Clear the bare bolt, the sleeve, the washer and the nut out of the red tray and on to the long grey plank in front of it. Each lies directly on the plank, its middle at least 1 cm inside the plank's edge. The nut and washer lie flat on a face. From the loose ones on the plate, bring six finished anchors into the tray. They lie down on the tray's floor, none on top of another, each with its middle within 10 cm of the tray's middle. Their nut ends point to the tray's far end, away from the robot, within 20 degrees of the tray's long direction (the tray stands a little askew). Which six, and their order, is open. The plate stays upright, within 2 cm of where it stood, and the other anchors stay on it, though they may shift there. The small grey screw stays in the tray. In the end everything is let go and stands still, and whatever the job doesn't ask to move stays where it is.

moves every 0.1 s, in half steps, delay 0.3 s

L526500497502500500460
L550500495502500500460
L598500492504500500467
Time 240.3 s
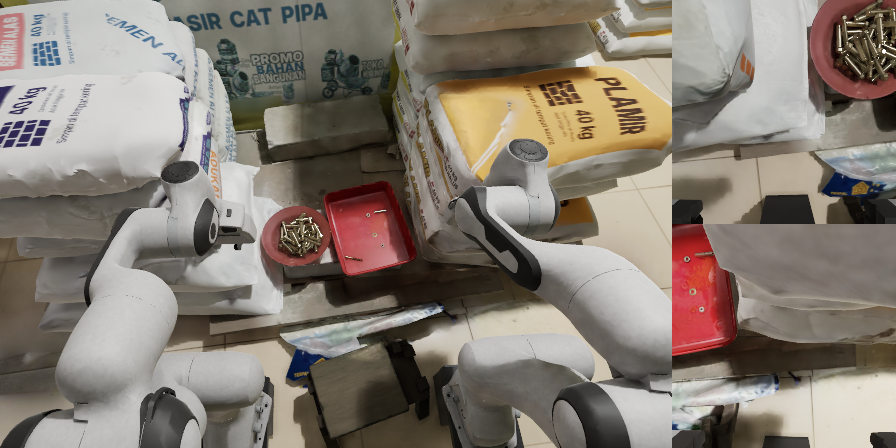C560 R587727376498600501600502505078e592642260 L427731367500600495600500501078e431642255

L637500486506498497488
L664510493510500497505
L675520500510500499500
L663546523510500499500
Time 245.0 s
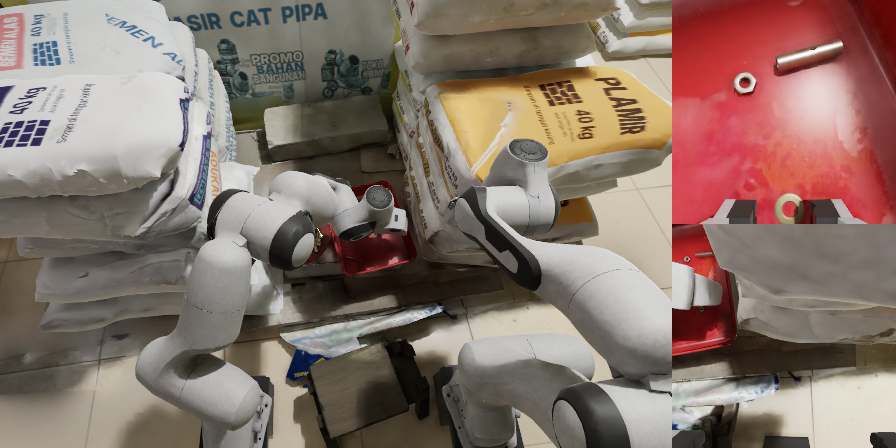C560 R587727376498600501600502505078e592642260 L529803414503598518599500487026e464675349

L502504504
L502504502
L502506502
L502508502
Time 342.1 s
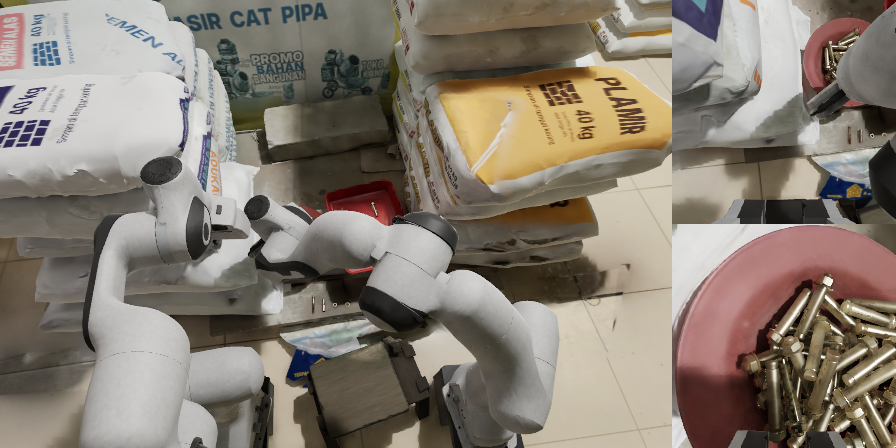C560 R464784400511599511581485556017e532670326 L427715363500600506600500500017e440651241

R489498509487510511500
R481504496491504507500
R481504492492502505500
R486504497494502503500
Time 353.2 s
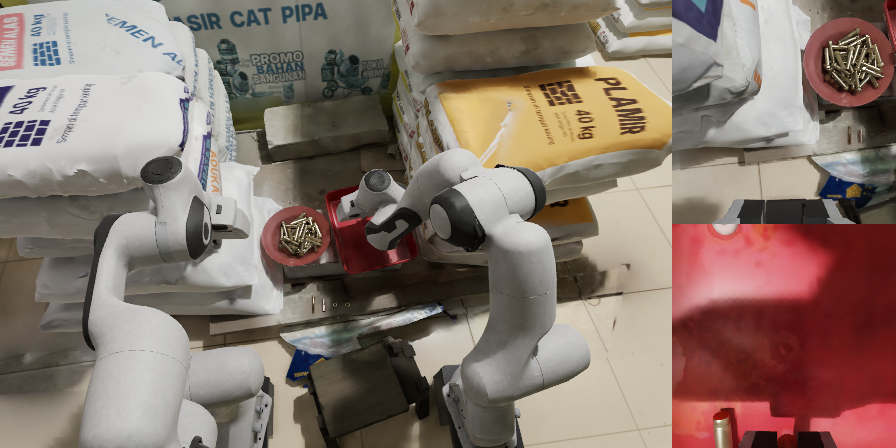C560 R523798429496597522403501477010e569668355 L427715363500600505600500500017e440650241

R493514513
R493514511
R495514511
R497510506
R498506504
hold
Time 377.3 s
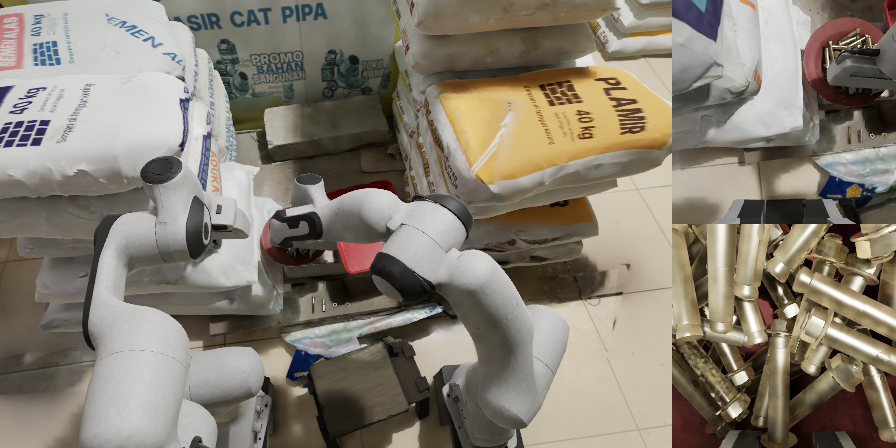C560 R472795392487595470599512495024e537671336 L427715363500600505600500500017e440650241

hold
R502502500500500502494
R504500500500500502494
R506498501498500500489
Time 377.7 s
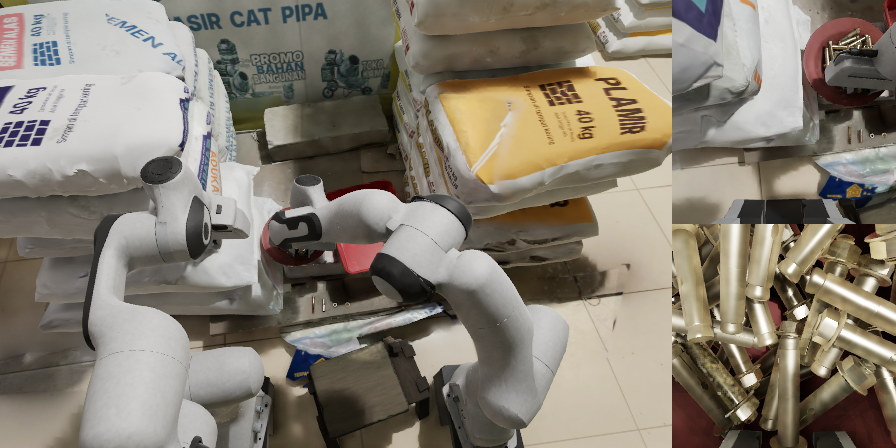C560 R471795392486595472599513495024e537672336 L427715363500600505600500500017e440650241

R506498501500500500491
R506498501500500500494
R506498501500500500495
R508492503500500500504
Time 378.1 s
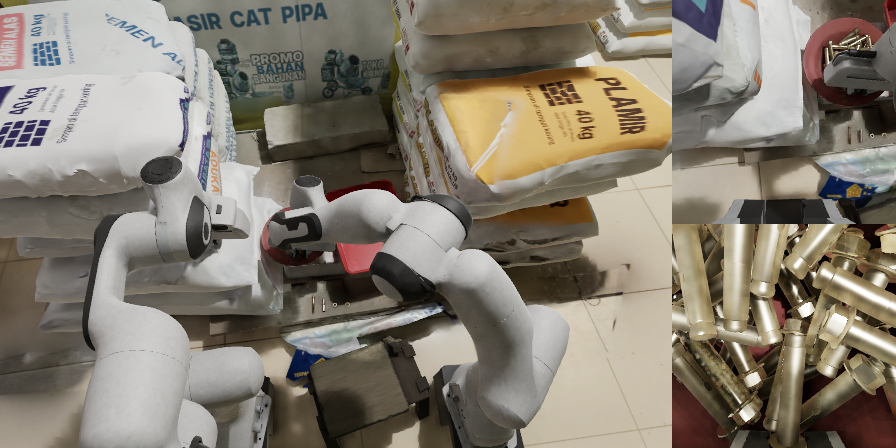C560 R470795392486595471599514495015e537672336 L427715363500600505600500500017e440650241

R509486505
R511478507
R511470509
R511470509
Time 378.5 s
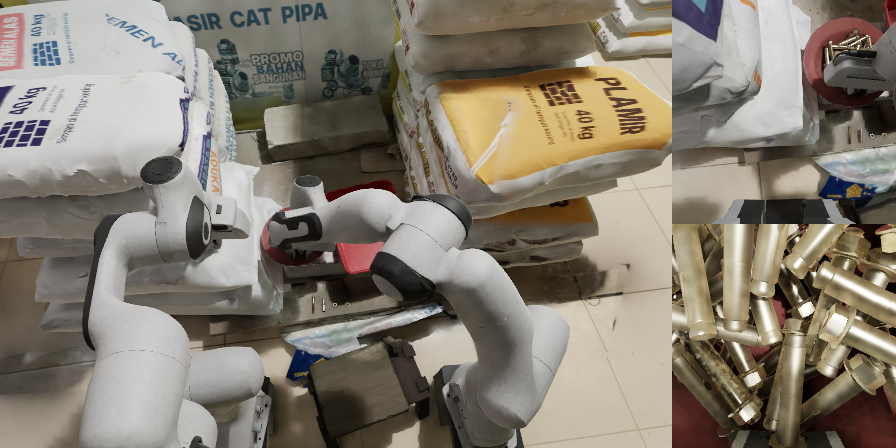C560 R471795392485595471599514495015e538672336 L427715363500600505600500500017e440650241

R511470509
R511472507
R509474507
R508478503
R505486493
R503496486
R501504486
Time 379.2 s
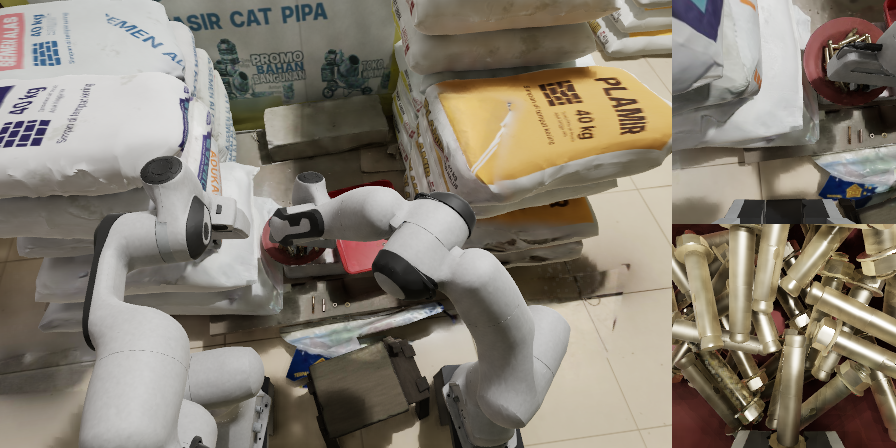C560 R471793394484595472599515494015e539671336 L427715363500600505600500500017e440650241

R499506490
R495506494
R496504498
R496502502
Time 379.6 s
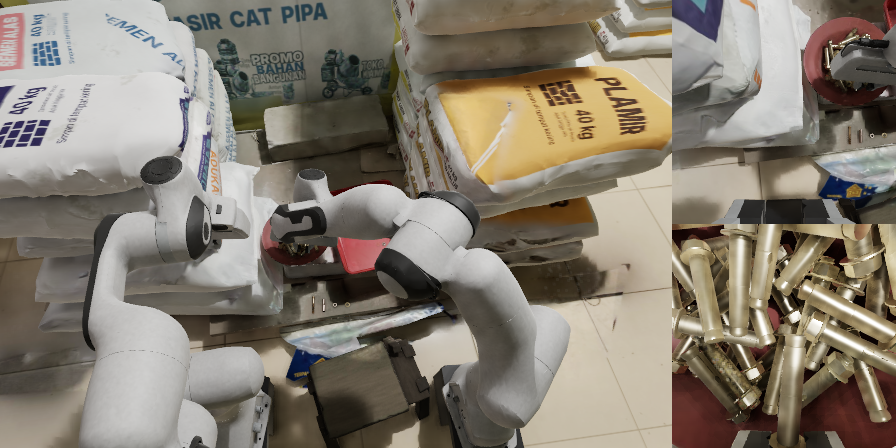C560 R472791393485594471599514495015e540669336 L427715363500600505600500500017e440650241

R498502504
R499502506
R499502506
R498502504
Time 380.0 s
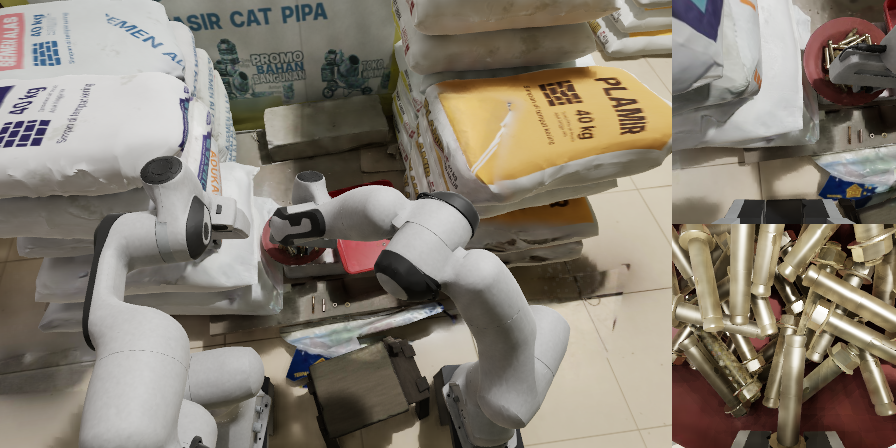C560 R472791392485595471599514496015e539669336 L427715363500600505600500500017e440650241

R496502504
R496502502
R496502502
R496502502
R496502502
R496502502
R496502502
R498504502
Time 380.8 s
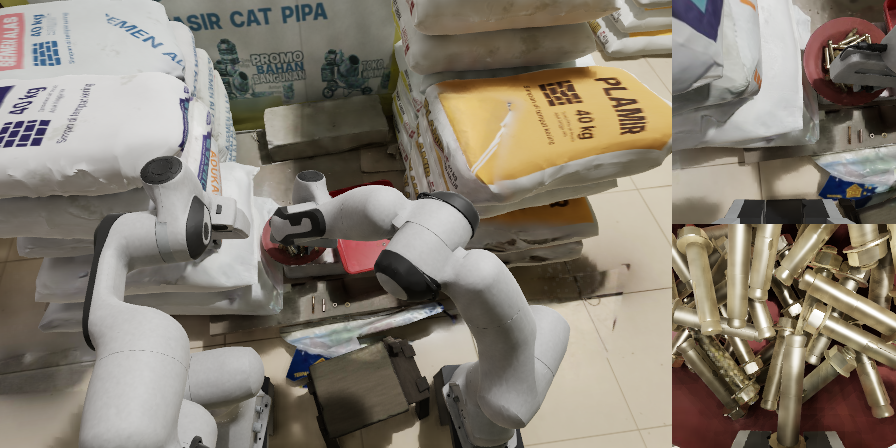C560 R472791393485595471599514495015e539669336 L427715363500600505600500500017e440650241

R498504502
R500504502
R500504502
R500482504
R501458506
R515434512502472500500
R534416517504446498500
R554424519504410500500
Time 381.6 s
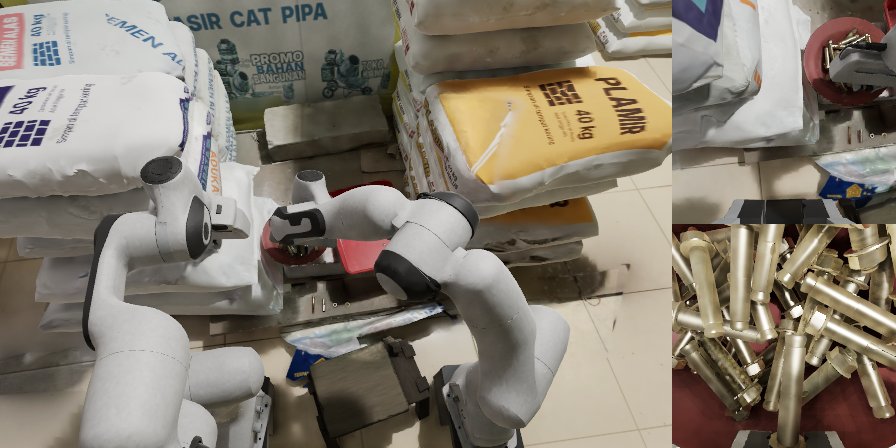C560 R472790394486595472599514495015e540669335 L427715363500600505600500500017e440650241

R569442521504386502500
R577466522504372504500
R581482524502368504500
R579490522503366506500
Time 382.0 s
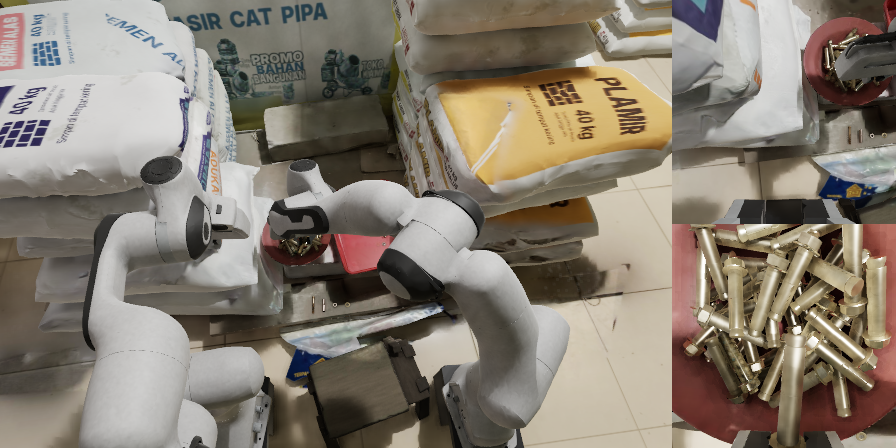C560 R475783397496597474597510523015e541667335 L427715363500600505600500500017e440650241

R578488518501366508500
R578488514499364510500
R578484512499364512500
R579482510497364514500
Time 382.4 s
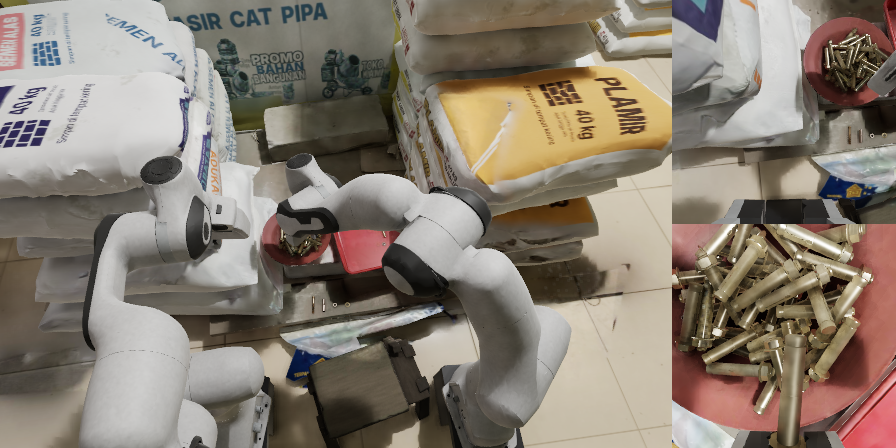C560 R486782404513598483561506579015e544665336 L427715363500600505600500500017e440650241

R579480508496364517500
R581480506494364517500
R581480506494364517500
R581480506493364515500
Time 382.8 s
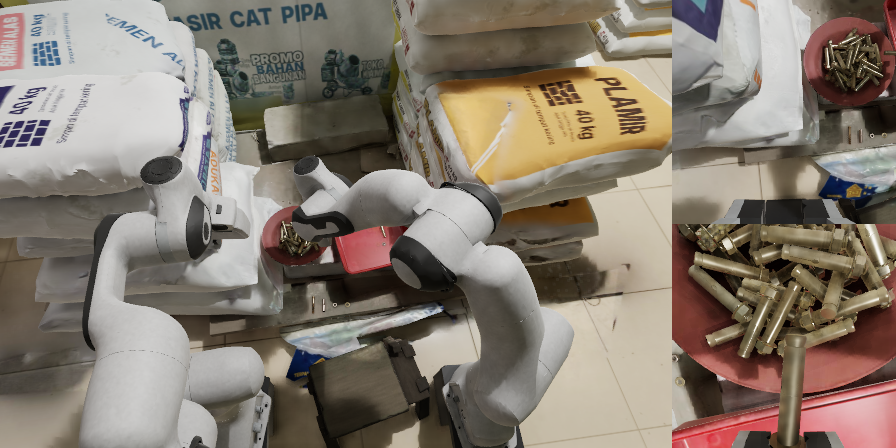C560 R495783410518598495496505600015e548663337 L427715363500600505600500500017e440650241

R581482506491364515500
R579484506489364513500
R577488508489364513500
R577504508489364511500
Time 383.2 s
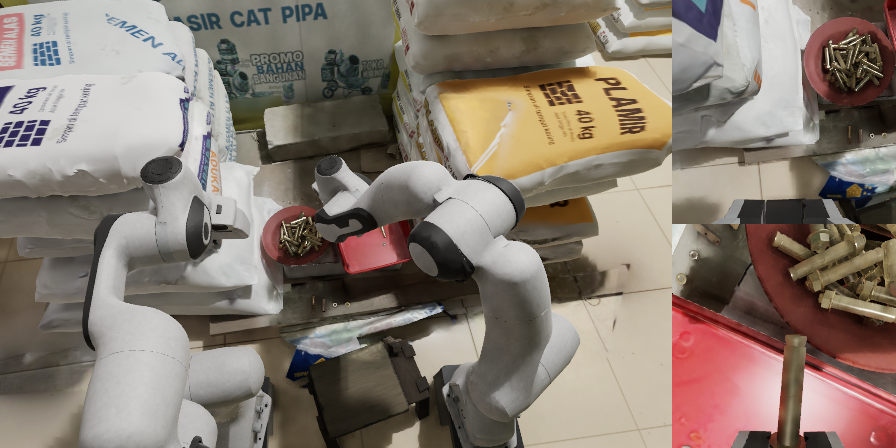C560 R506783416512599504433505574015e556659340 L427715363500600505600500500017e440650241

R575518510489364509500
R561556504491388507500
R544592501491410507500
R519600494492444505500
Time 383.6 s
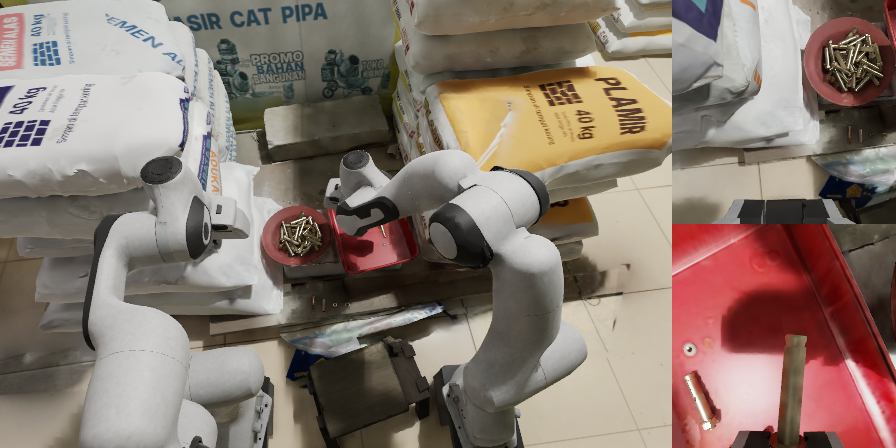C560 R517783420504600503401504514015e566658344 L427715363500600505600500500017e440650241

R501596490494468505500
R491566495496482504500
R490538501498488504500
R492518505500492504500
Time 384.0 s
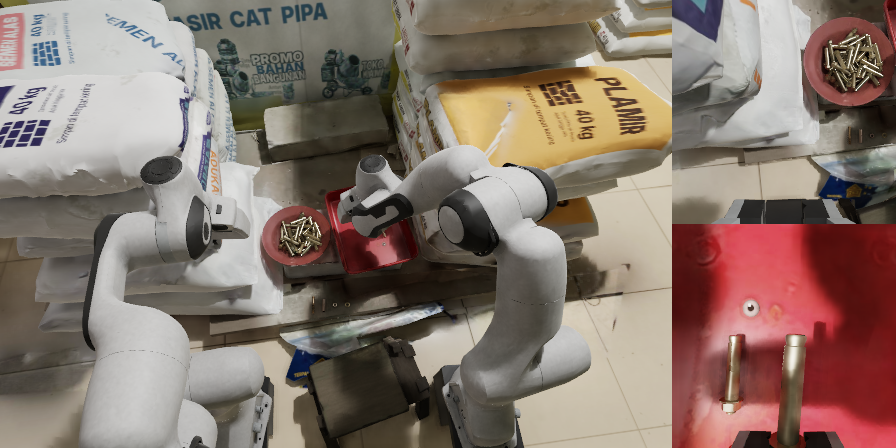C560 R525794421503600501404503473015e571662351 L427715363500600505600500500017e440650241

R494508505500492504500
R496504502500492504500
R498502500500494502500
R498500500500494502500
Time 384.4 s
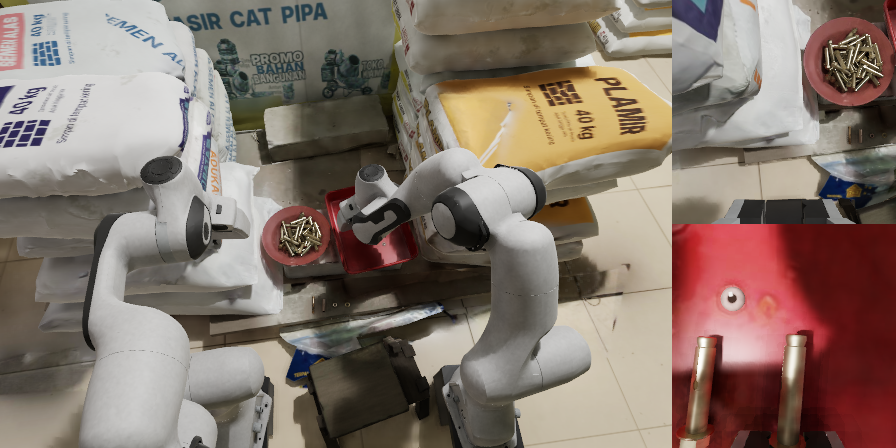C560 R524802420502600500405501470015e570668355 L427715363500600505600500500017e440650241

R498500500500494502500
R498500500500494502500
R498500500500494502514
R500500500498494502509
R500500498498496502507
hold
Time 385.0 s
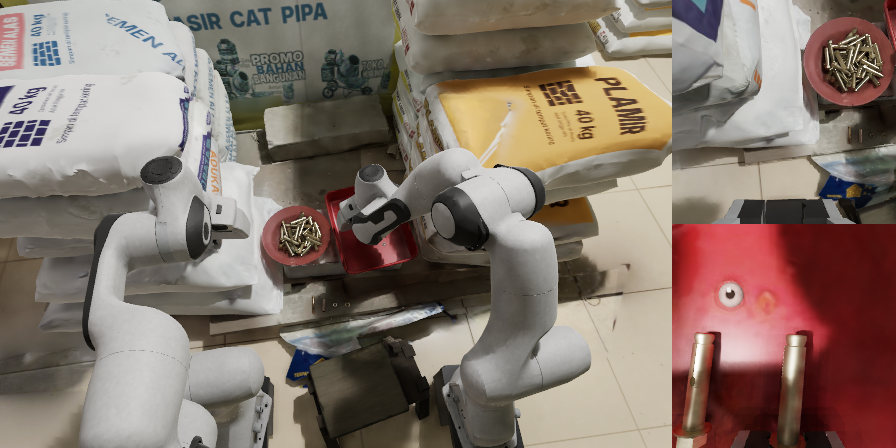C560 R524802421501600500405501469017e570668355 L427715363500600505600500500017e440650241

hold
hold
hold
hold
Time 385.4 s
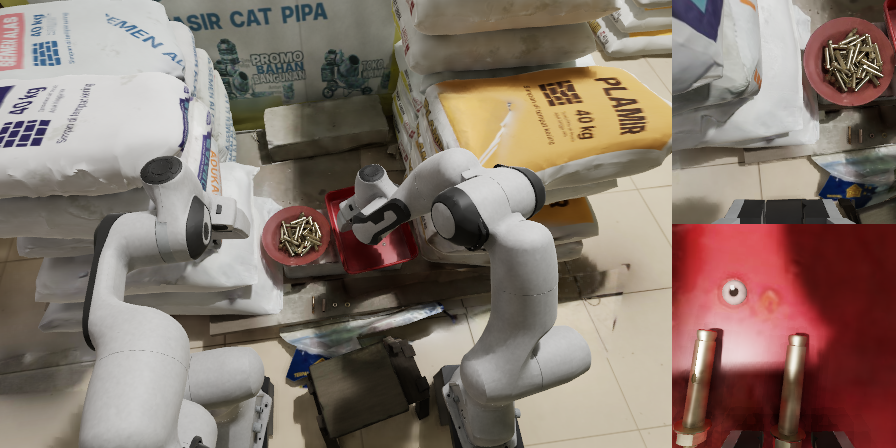C560 R524802421501600500406501467023e570668355 L427715363500600505600500500017e440650241

R502476500
R500450500
R490406499500500504500
R483364496
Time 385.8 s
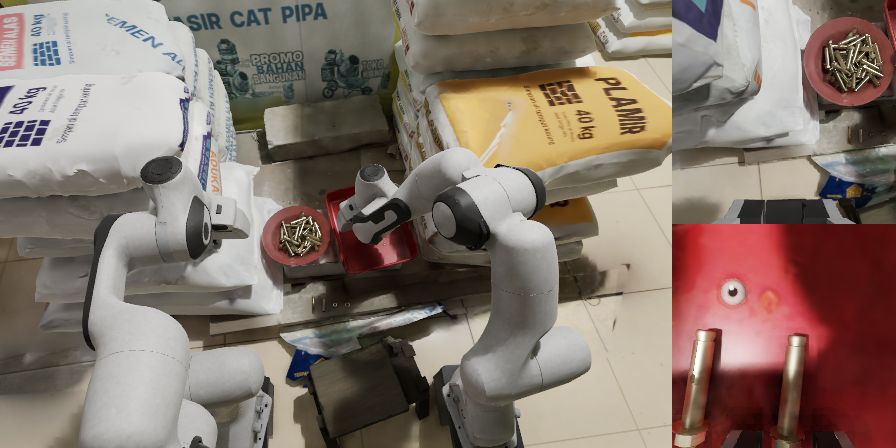C560 R524802421501600500406500467023e571667355 L427715363500600505600500500017e440650241

R437366492503500514500
R396384489509498525500
R359428482510496535500
R341468482510496539500
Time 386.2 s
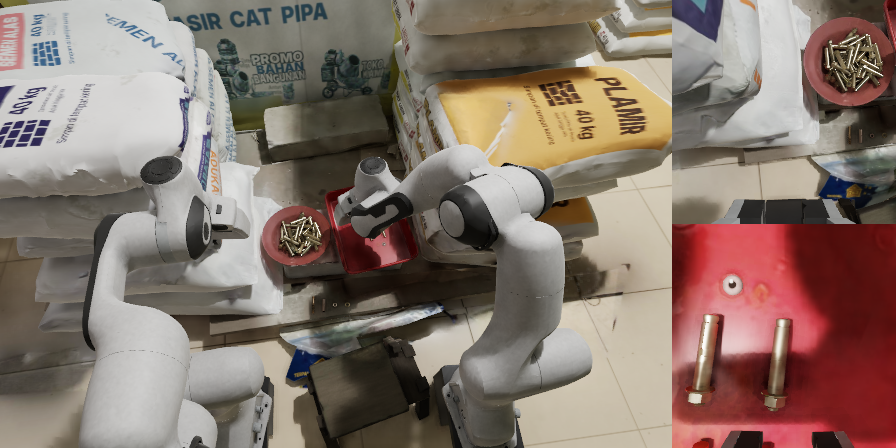C560 R519791423495600501406496467023e573664353 L427715363500600505600500500017e440650241

R350496487510496535500
R359514498507496531500
R388526505504498520496
R412530507501500512500
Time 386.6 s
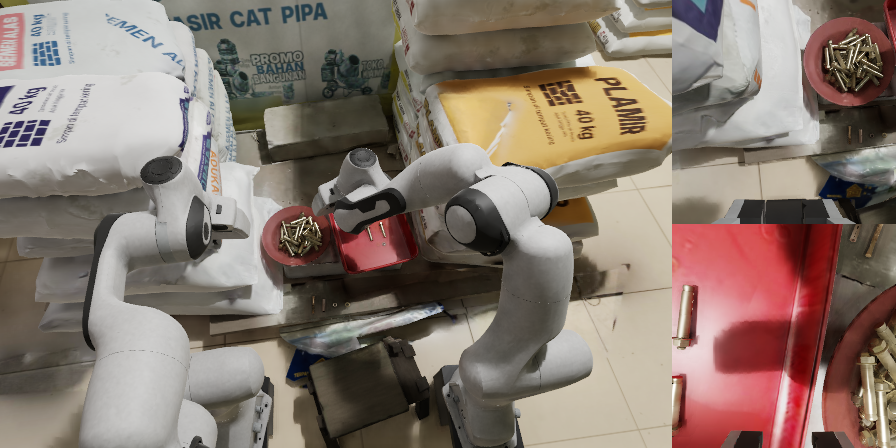C560 R500780421479597507408483464023e572661350 L427715363500600505600500500017e440650241

R444524506
R466514503
R484506502
R490502499
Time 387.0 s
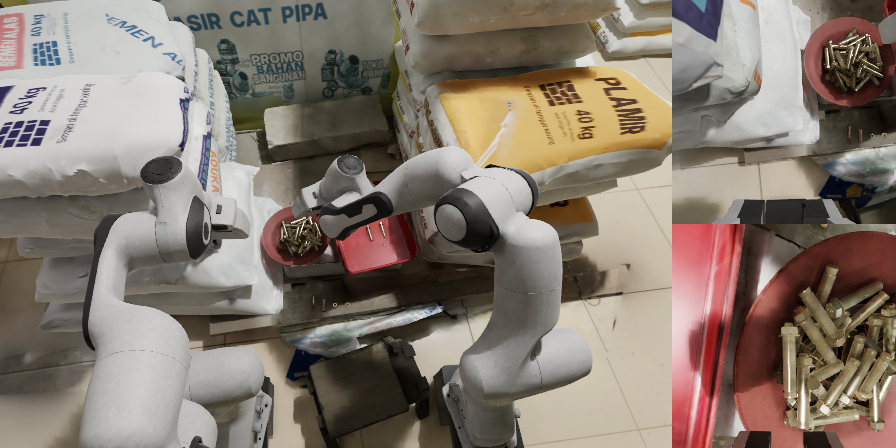C560 R483783421467594509412473461018e569667355 L427715363500600505600500500017e440650241

R492500497
R494502497
R494502497
R496502496
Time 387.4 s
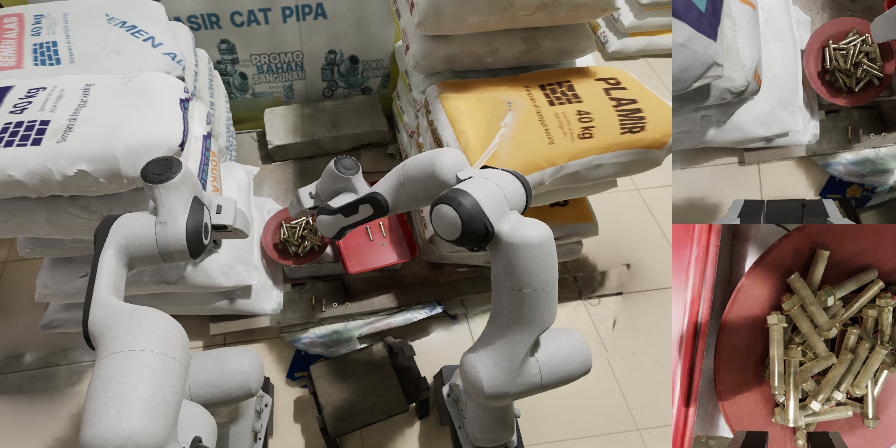C560 R482783422466594509412472461018e567669356 L427715363500600505600500500017e440650241

hold
hold
R502496502
R504496502
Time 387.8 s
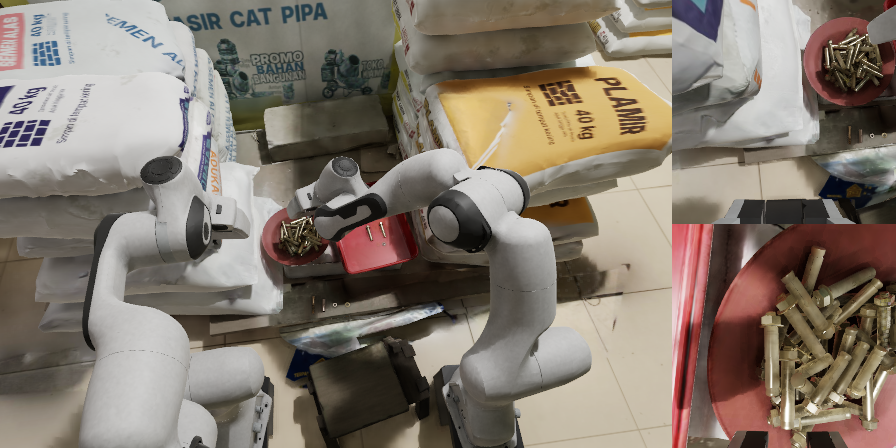C560 R481784422467594509412473462018e566670355 L427715363500600505600500500017e440650241

R504496500
R504498498
R502498498
R502498498
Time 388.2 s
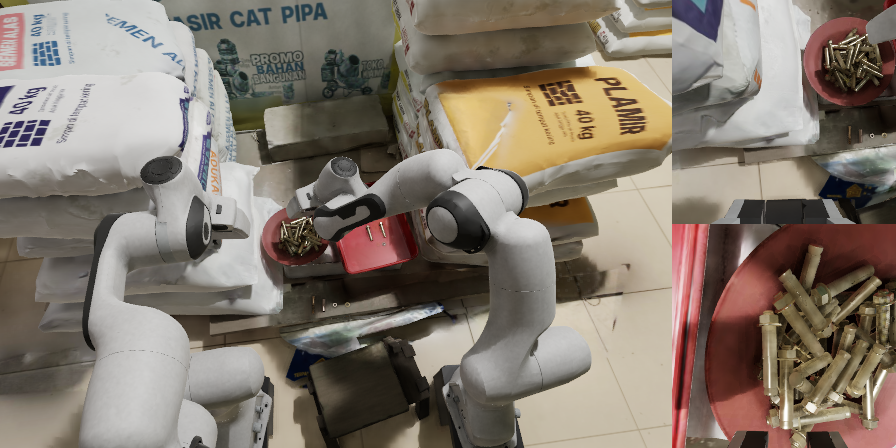C560 R481784422467594509411473462018e566670355 L427715363500600505600500500017e440650241

R502498498
R502498498
R502498498
R502498498
R502498498
R502498498
R502498498
R502498498
R502498498
R496516498
R490534501498502500500
R486544501
R482554504
R479554508
R477550512
R477542514
R480536516
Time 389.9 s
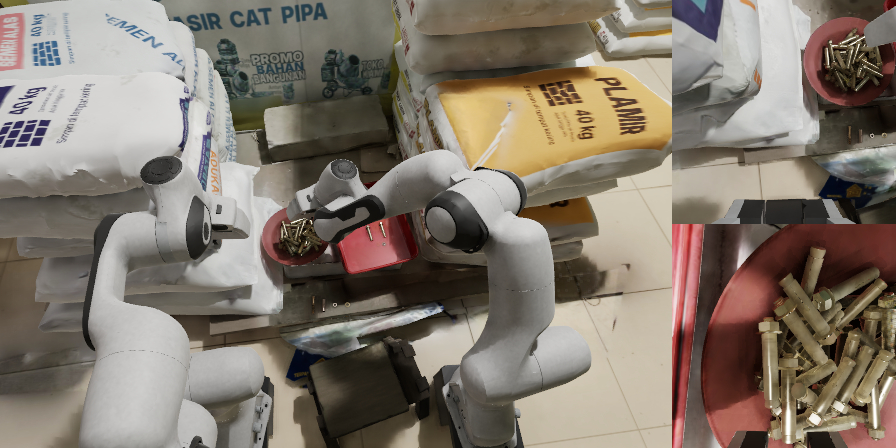C560 R481786421468594508411473464018e565671356 L427715363500600505600500500017e440650241

R480534516
R482532516
R482530516
R484526516
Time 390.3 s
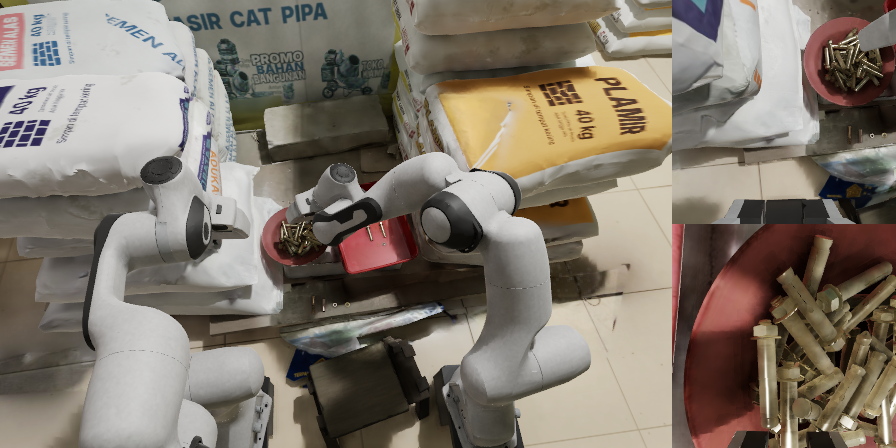C560 R479790421467594508411472464018e564673357 L427715363500600505600500500017e440650241

R485524514
R485522514
R485522514
R487520511
